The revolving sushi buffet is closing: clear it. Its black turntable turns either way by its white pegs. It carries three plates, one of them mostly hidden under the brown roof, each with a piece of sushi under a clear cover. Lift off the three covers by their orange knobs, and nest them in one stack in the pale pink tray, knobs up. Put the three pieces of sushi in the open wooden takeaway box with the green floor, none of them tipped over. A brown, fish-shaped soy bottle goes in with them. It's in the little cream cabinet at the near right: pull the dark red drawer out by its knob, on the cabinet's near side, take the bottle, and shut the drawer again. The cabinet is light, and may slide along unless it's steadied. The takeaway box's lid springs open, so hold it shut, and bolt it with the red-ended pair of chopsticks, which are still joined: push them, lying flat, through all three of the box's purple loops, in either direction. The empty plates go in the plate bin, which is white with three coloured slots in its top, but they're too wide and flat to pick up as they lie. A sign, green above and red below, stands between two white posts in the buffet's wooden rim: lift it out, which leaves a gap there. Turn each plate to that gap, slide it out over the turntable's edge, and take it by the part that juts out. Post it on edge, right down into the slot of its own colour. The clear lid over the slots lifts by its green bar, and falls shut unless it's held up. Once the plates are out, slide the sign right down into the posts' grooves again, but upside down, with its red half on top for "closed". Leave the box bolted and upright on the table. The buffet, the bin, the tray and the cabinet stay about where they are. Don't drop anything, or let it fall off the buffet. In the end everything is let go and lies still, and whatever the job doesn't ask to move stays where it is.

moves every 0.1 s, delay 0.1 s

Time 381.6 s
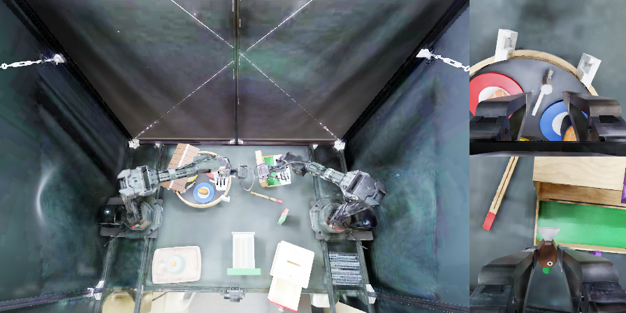C565 R551791358496600500519501402020 L481775346500600500500500600037

R496516514
R497516513
R498513511
R498511510
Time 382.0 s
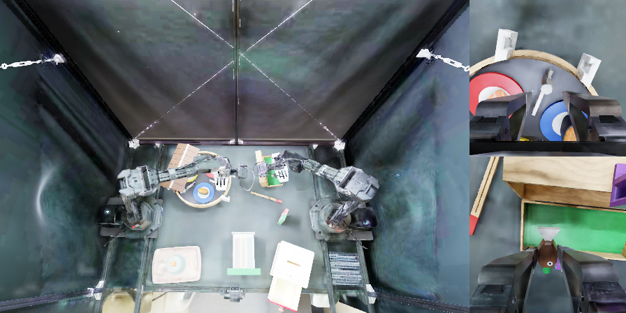C565 R550795361496600500519501402020 L481775346500600500500500600037

R498510509
R498508508
R499505506
R498506505
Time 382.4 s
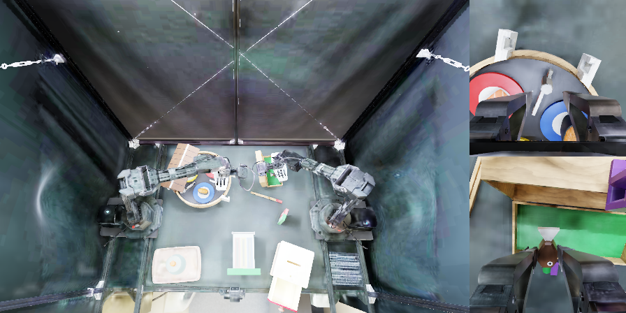C565 R550798363496600500519501402020 L481775346500600500500500600037

R499507504
R499507504
R499505503
R501503503
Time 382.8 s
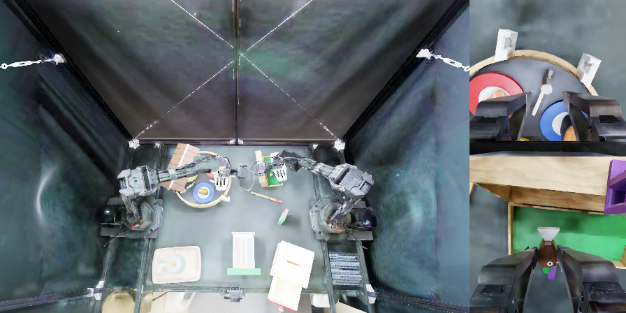C565 R550799364495600500519501402020 L481775346500600500500500600037

R501502502
R501502502
R500501502
R501502502
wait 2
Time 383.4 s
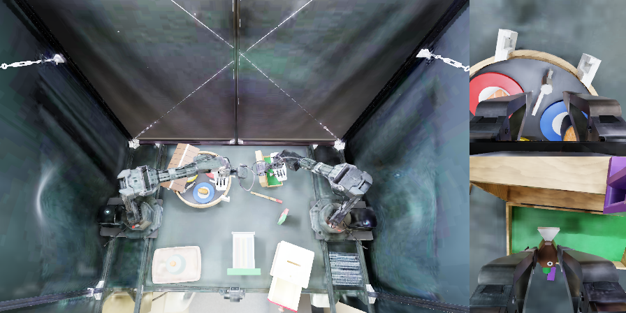C565 R550800364495600500518501402020 L481775346500600500500500600037

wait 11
L500504501
L500506501
L500513500
L498520499
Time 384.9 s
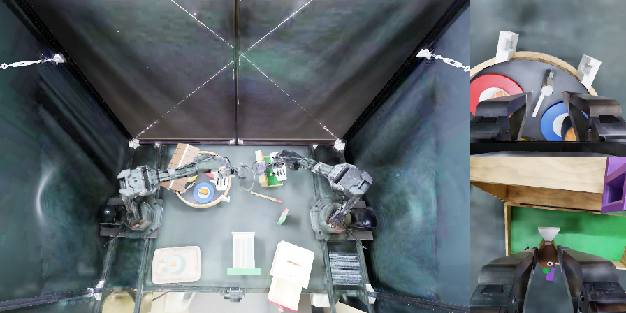C565 R550800364495600500518501402020 L482776346502600501500499600037

L497523499
L496524499
L496519499499500503481
L496515499499500503481
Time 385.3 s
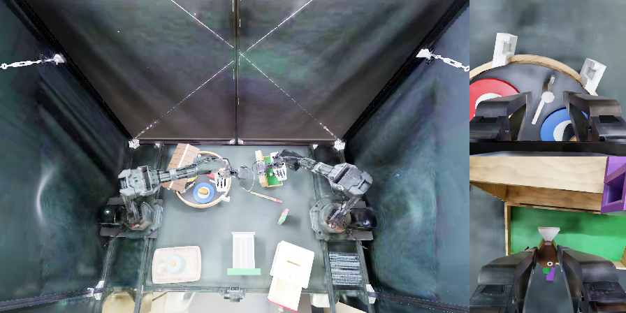C565 R550800364495600500518501402019 L482780346502600501500499600029

L496511501499499503489
L497510503499497503500
R500501499 L499508511499492502500
L500506519499487502500
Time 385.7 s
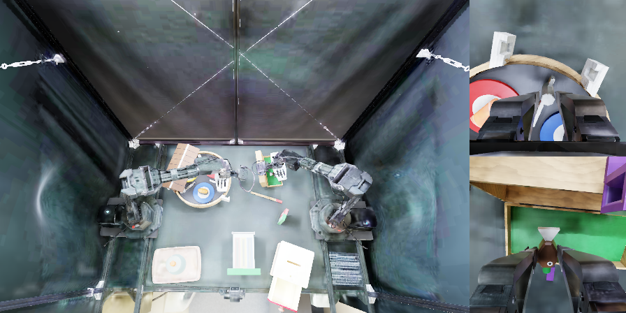C565 R550800365495600500518501402019 L482781347501600500497500600018

R499506499 L501505528499481502500
R499510498 L500505535500477502500
R498516497 L497505539500475501500
R498519495 L493505540500475501500
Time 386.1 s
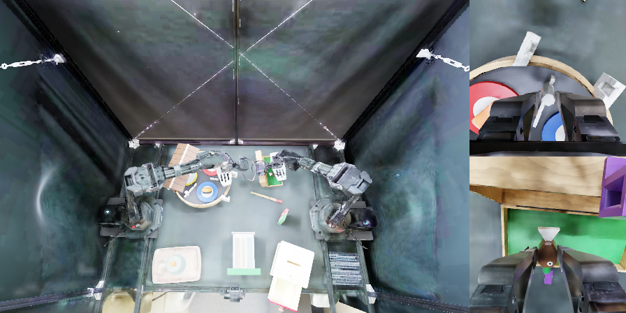C565 R549802365494600501518502402019 L483781356501600500473500596018

R499520494 L488505539500476502500
R499517493499501499490 L486505537499476502500
R499513493499501499514 L484505533499477501500
R500509493499500499509 L482505531499477501500
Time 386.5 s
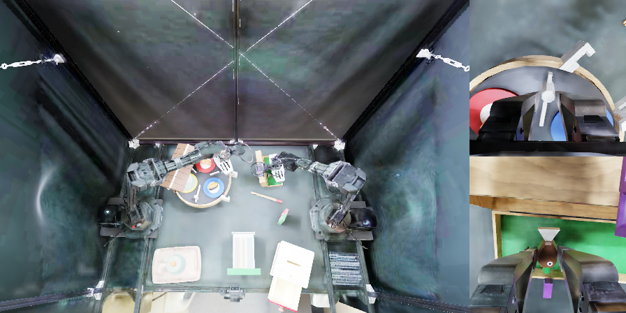C565 R548808365495600501517502401025 L479781369501600500443501582018

R500504494499500499506 L483505526500481501500
R501501494 L485506520500485501500
R501493494 L491506511500491501500
R501484494 L494505506500495501500
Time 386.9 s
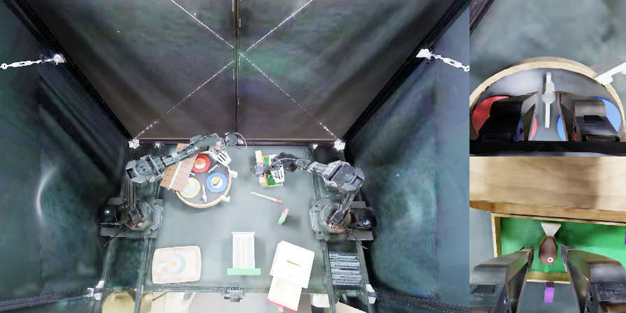C565 R549808365496600500517501401028 L475781375501600500431501572018

R500471494500498500520 L496505502499498502516
R498459495502497502520 L496505501499499502516
R497454489502494503512 L496501501499499502510
R499455484502491503500 L497495502
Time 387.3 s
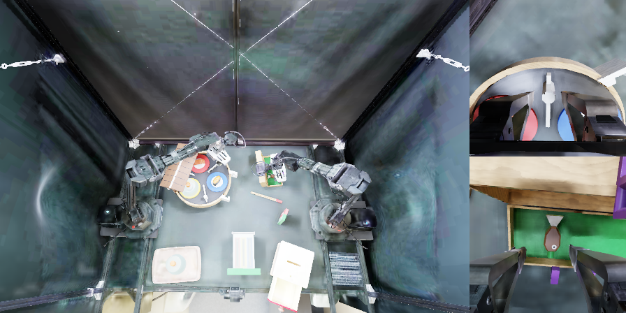C565 R550796362496600499520500402048 L475781375500600500430500571033

R498468487502493502500 L498495502
R497471485502492503500 L497486499500501500500
R497470481502490503500 L495476496
R490467477502488503500 L490470487501505500500
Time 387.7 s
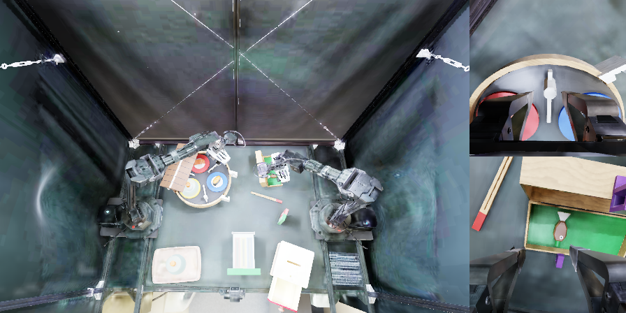C565 R550788358493600500528502404048 L473778375499600499430500571034

R484469476502487503500 L487470479501508499500
R475473477502487504500 L482479470500511500479
R469474480502487504500 L481488463500512501479
R466476481502487504500 L480494460499513501487
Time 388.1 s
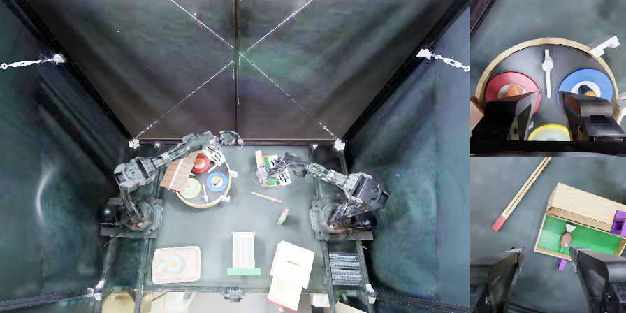C565 R542778350490599501543505410048 L468769366500600500438500579014

R465477481501487504500 L479498460500513501500
R463482484501487503500 L479500460500513501500
R461485487501487502500 L479502460499512501500
R458489490501487502500 L479504460499512501500
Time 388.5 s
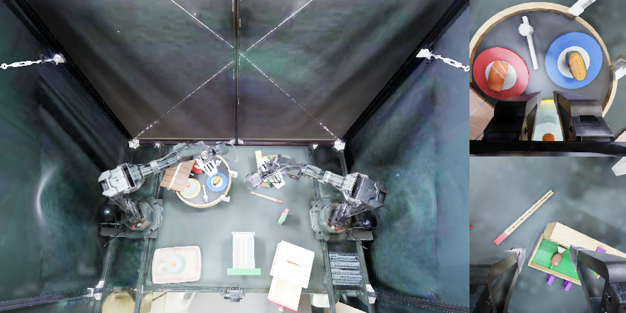C565 R531773346486599500554508416048 L462767354500600500449500586013

R457490492501487503500 L479505460499512501500
R457491492501487503500 L478505460500513501500
R457490493502487503500 L479505460500513501500
R457491492501487503500 L479505460499513502500
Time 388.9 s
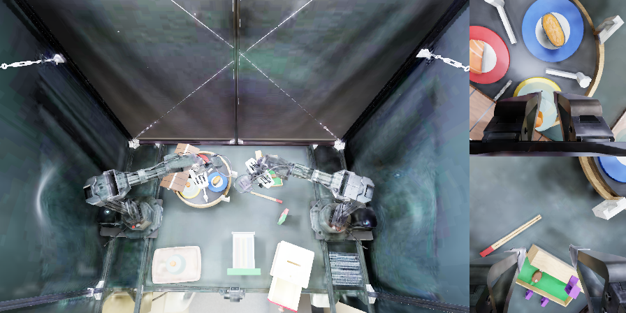C565 R517770345483599500566511425048 L455766341502600501461500592013

R456490492501488503500 L478506461499513502500
R457492493501489503500 L478507461499513502500
R457493494501489503500 L478506461500512502500
R463498496501492503500 L479507461500513503500
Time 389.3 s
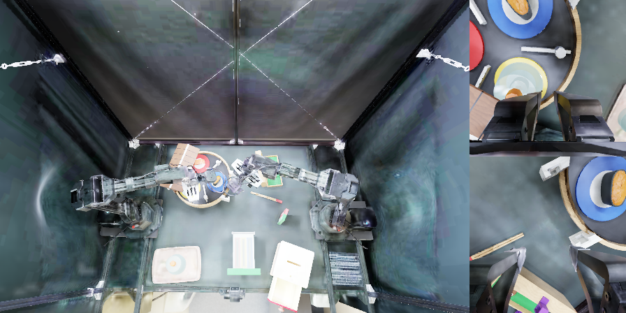C565 R501769344481598498576514436048 L447766327502600500476500597013

R470501497500495502500 L480507464499512503500
R480501498500497502500 L484507474499508503500
R488499498 L485508479500506503500
R492497497 L487508482500505503500
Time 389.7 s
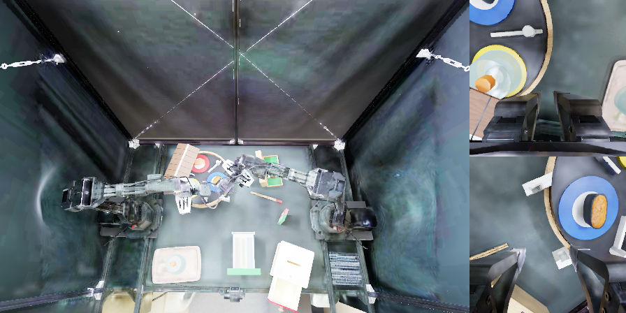C565 R495770345480598498577514438048 L443766319503600500485500599013

R493496496 L488507482500506504500
R494497496 L489508485500505504500
R495497496 L490508488500504504500
R496496495 L492508490500503504500
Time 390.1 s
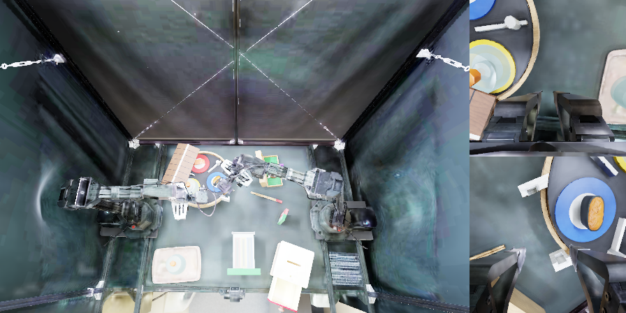C565 R494771346480598498577514438048 L441766313503600500490500600013

R497495495 L492508491500503504500
R496494495 L492508491500503503500
R497495495 L492508491500503503500
R497494495 L493508492500503503500
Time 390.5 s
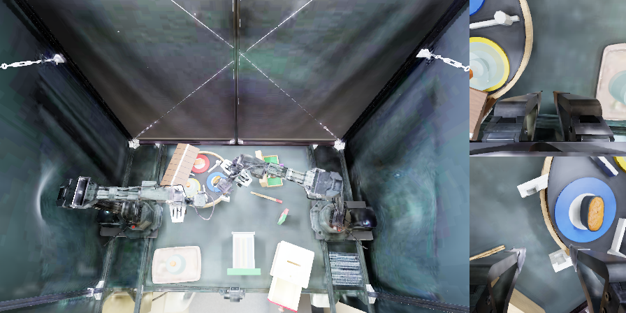C565 R494771345480598497577514438048 L439766310503600500494500600013

R498495495 L495507495500502503500
R498495497 L496508497500501504500
R500496500 L497508498500500504500
R500497500 L497508498500500504500
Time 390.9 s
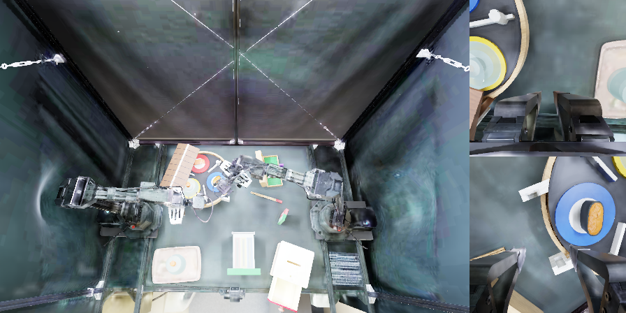C565 R493771344479598497578515439048 L438766310503600500494500600013

R500497500 L497508498500501504500
R500497501 L497508498500501504500
R500497500 L497507499500501503500
R500497500 L498505499
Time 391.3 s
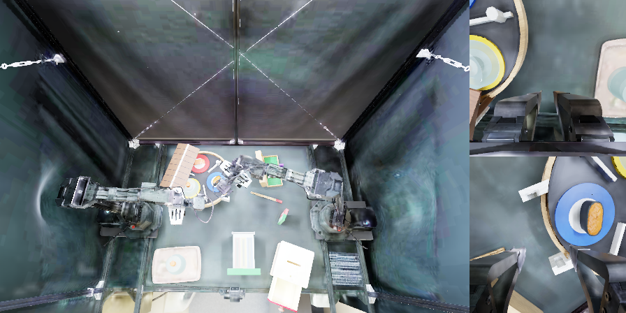C565 R493771344479598497578515439048 L438767309501600500495500600013

R500497500 L499503500
R500497500
hold
hold
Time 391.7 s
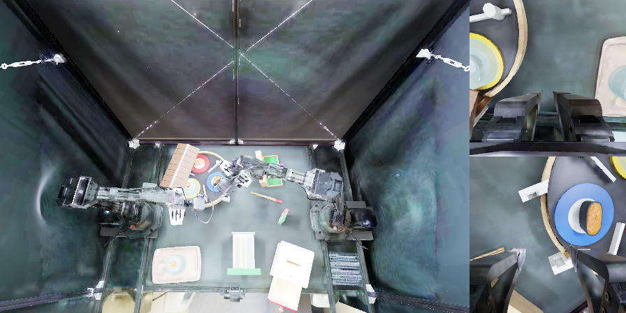C565 R493770344479598497578515439048 L438768309500600500495500600013

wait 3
R495501502
R490502503
R480506507
R471515509
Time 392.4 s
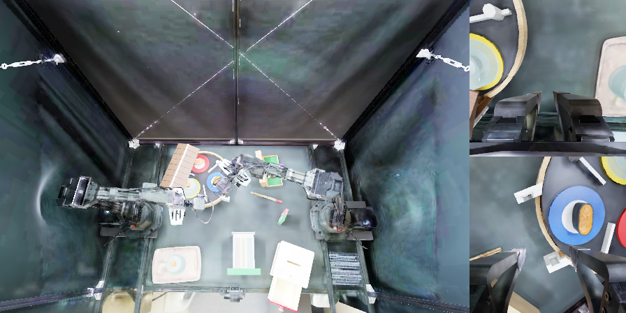C565 R490767345477597498577517439048 L438768309500600500495500600013

R467519510
R468518510
R476517507
R482519505
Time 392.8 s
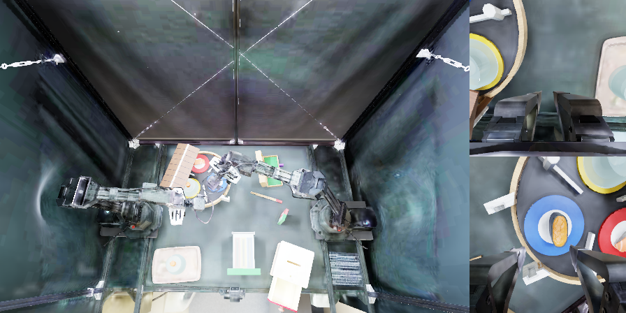C565 R479770349477597498578517439048 L438768309500600500495500600013

R486521505
R488523504
R492519503
R496518501
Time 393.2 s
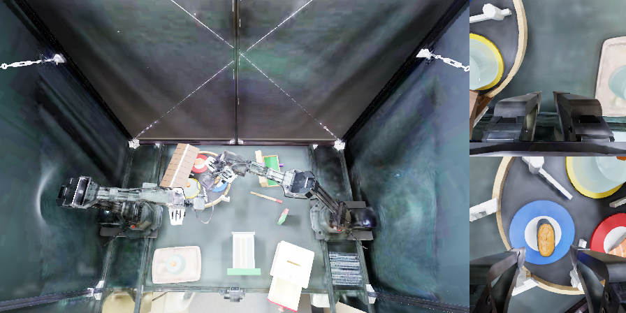C565 R475773350477597498578517439048 L438768309500600500495500600013

R498519500
R499520500
R501522500500500497500
R501524499499500496500
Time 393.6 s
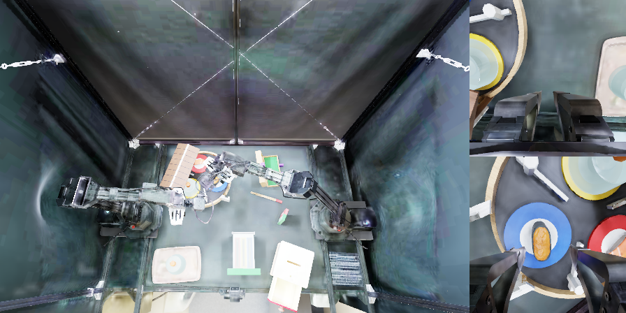C565 R474775351476597498577518439048 L438768309500600500495500600013

R501523499499500497500
R502522498499500497500
R502519499
R502515498
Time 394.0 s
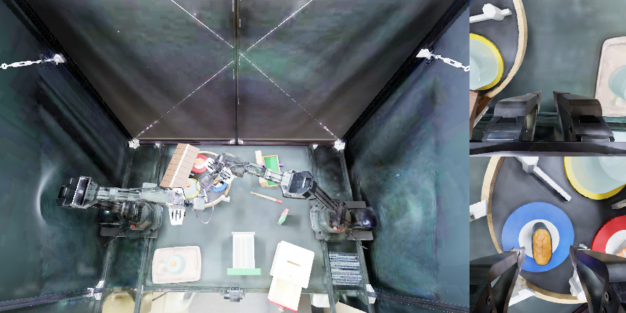C565 R473778351477597498577518439048 L438768309500600500495500600013

R502513498
R503513499499500497500
R502513498499500497500
R502511499
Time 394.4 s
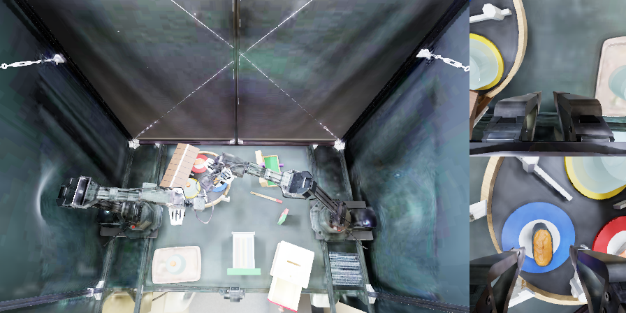C565 R474779351477597498578517439048 L438768309500600500495500600013

R501508498
R501504499
R501502500
hold
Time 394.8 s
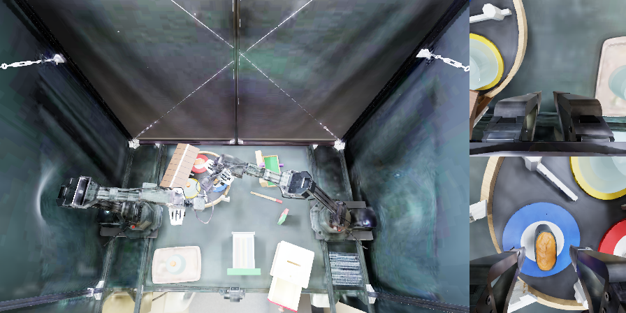C565 R474781350479598497578515439048 L438768309500600500495500600013

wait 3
R500501501
R500502501
R500501501500500500468
R500502501500500500468
R500501501500500500480
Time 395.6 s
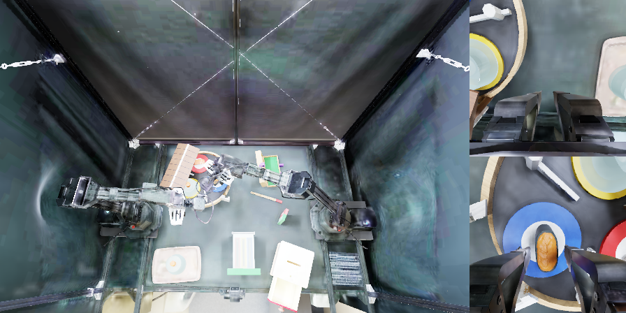C565 R474781350479598497578515439024 L438768309500600500495500600013

R500501501501500500493
R500498501501500500493
R501496500500500500493
R505486500
R508475499500502500490
R517467496500505501490
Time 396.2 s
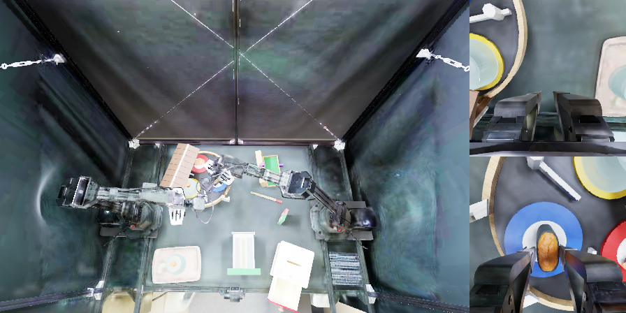C565 R476780349482598496577512438024 L438768309500600500495500600013

R523459494501508503490
R531463494501511503490 L500500501
R535472494501513503490 L501500504
R539483495500514502490 L505500511500502500500
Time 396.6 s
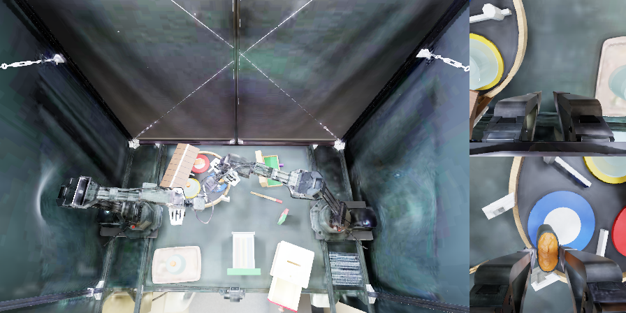C565 R487773347482598499568512428024 L438768310500600500496500600013

R540488498500515502490 L508500519500503500500
R541492501500515502490 L514500530500504500500
R542495504500515501490 L518499535500505499500
R543496507500516501490 L519498539500505498500
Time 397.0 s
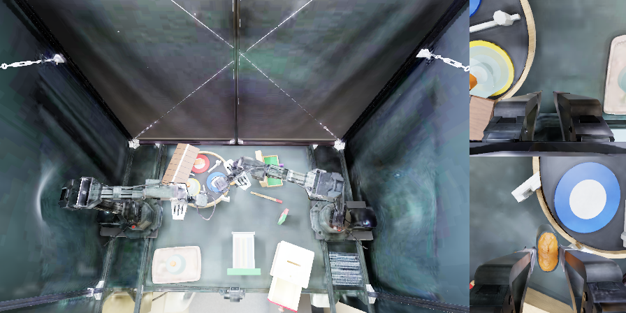C565 R501773345482598501554510416024 L441769319498600499504501600013

R543497506500516501490 L520498540501505498500
R542498507500515501490 L520498540501506498500
R542500506500515501490 L520498540501506498500
R542500506500515501490 L520499540500506498500
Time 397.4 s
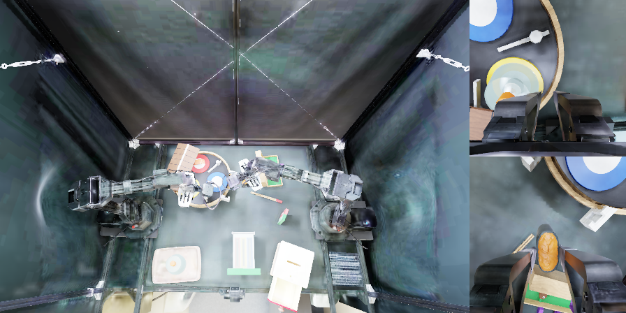C565 R516773345483599503538509408024 L447770332498600499512501599013

R542501506500516501490 L519499540500506498500
R542501506500515500490 L518502540501506498500
R542502506500515500490 L518504540501505498500
R540505510500514500490 L516508538501506498500
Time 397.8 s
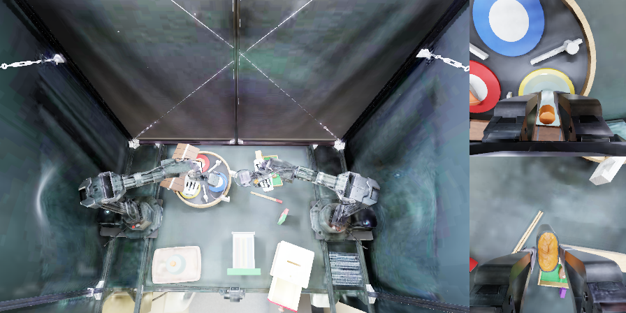C565 R528774345484599504522508403024 L452772344498600499520501598013

R539507513500513500490 L515510537501506498500
R537512519500510500490 L514516529501505498500
R535514522500508500490 L513520522501505497500
R530518521500505500490 L511520512501504497500
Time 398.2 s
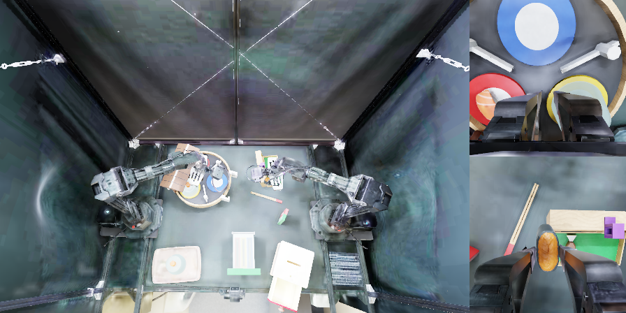C565 R541778350485599506510507401024 L456779354498600499527501596013

R526522519 L509519506501502498500
R515516512 L504512502
R509518509 L502505501
R506521506 L500501500
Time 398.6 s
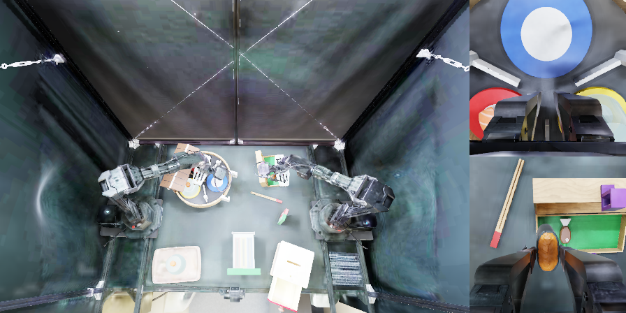C565 R547784354484598507508508401024 L458785355499600500529501596013

R506523506
R505520505
R504518505
R504517504
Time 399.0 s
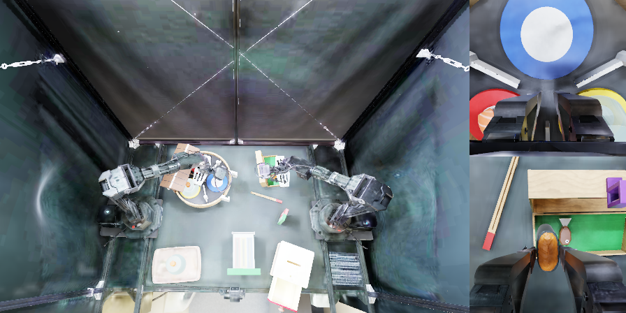C565 R548789355484598507508508401024 L458785355499600500529501596013

R504516503
R504514503 L501498499
R504514504 L501498500
R504514504 L501498500
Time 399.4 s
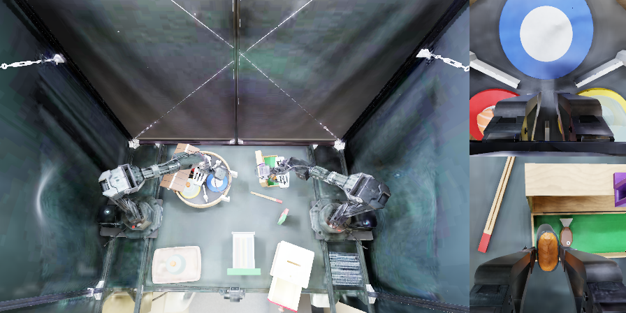C565 R548792356484598507508508401024 L458785355499600500529500596013

R504514503 L500498500
R504511502
R503508502
R503506502
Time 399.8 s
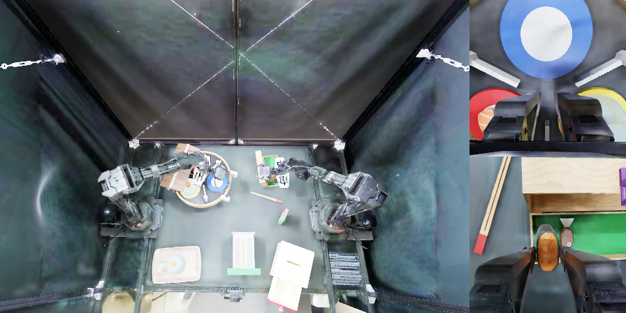C565 R549794356484598507508508401024 L458785355500600500529500596013

R503505502
R503505503
R503505502
R502504501
R501502501
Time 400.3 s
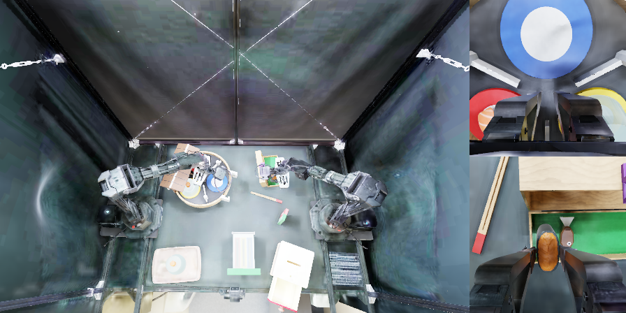C565 R549795356485599506508508401024 L458785355500600500529500596013

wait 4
R500502500
R500503500
R500506500
R500507500
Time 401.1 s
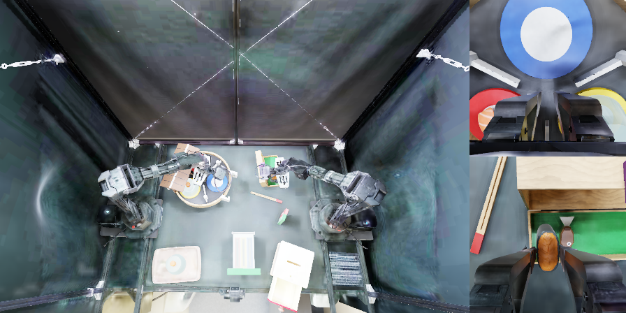C565 R549796357485599507508508401024 L458785355500600500529500596013

R500507499
R500507499
R500507500 L500501501
R500507499 L500502500
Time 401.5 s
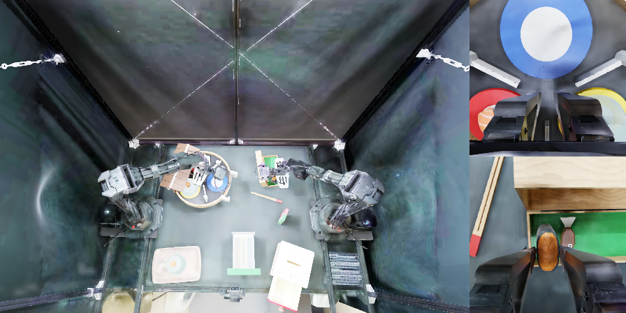C565 R549799357485599507508508401024 L458785355500600500529500596013

R500507499 L501504500
R500508499 L500506500
R500508499 L500507500
R500508499 L500509500
